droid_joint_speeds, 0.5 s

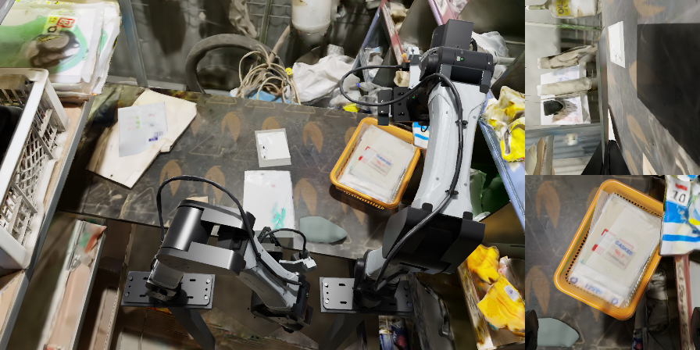R joints -13 78 99 -83 -5 -11, 281 -280 311, 47 -2 -89, -1 -100 2, 98. L joints -102 111 50 -72 -72 -44, 114 1 94, 98 0 -22, -22 3 -98, 2. Camera -255 -11 883, 56 3 -83, 4 -100 -1

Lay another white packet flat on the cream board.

[0.00, 0.00, 0.00, 0.00, 0.00, 0.00, 0.00, 0.29, -0.64, 0.00, 0.43, 0.09, 0.74, 1.00]
